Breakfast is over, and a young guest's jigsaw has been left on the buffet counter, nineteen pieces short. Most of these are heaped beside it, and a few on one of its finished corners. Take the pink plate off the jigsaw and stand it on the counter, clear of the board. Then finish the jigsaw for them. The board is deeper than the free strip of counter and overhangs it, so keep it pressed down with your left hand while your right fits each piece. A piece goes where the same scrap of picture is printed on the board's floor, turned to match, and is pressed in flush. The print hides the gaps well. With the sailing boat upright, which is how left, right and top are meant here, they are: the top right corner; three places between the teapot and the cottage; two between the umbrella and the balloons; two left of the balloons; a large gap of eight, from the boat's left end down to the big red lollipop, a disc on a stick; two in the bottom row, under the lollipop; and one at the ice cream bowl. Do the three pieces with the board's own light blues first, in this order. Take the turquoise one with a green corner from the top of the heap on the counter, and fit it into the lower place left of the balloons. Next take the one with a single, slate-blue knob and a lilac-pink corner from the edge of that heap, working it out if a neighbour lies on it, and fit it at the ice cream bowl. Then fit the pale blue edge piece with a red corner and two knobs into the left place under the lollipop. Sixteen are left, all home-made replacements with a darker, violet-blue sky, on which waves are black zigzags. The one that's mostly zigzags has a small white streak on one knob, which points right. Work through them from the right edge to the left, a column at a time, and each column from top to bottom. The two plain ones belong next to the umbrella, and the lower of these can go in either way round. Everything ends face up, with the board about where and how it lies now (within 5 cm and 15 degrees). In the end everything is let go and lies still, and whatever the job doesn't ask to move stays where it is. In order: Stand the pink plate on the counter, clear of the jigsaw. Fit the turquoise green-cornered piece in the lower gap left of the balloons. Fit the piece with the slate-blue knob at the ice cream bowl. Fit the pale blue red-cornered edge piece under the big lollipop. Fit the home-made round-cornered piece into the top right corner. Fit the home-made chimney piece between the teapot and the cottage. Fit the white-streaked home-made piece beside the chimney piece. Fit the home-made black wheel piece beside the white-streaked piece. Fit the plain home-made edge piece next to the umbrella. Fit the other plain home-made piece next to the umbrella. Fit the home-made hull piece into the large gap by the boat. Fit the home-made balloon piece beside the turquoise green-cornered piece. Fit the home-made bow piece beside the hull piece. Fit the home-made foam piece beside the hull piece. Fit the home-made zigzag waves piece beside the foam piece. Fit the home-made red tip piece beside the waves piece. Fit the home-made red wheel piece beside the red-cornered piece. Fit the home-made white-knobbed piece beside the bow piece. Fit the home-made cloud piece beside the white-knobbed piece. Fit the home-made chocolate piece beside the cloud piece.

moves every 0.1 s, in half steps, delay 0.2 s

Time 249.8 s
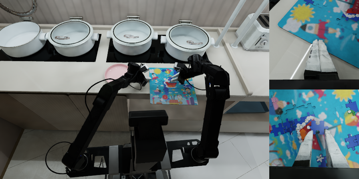C557 R559694395436574520529499596024 L528701403577550541547501412000

R467518501498476502500
R482522500498492502500
R489520496
R489516494
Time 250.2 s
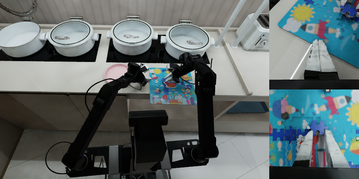C557 R551697395433574504505499600024 L528701403577550541547501412000

R491510494
R493504494
R495502495
R495502495
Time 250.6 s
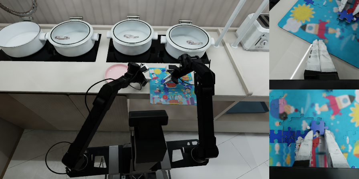C557 R550699395433574503504499600024 L528701403577550541547501412000

R497502495
R497502497
R497502497
hold
